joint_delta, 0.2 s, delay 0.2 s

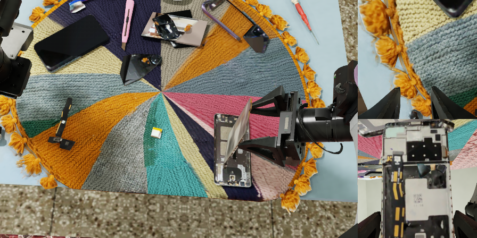R joints -16 92 82 -85 -58 90, 298 -246 126, 19 83 -52, -96 27 9, 70. L joints -18 117 117 -79 -1 -1, 411 179 63, 18 -5 -98, -29 -96 -1, 29. Camera -1 -1 861, 39 -15 -91, -6 -99 14

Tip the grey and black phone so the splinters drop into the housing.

R443510439497369387489 L500500500500500500499
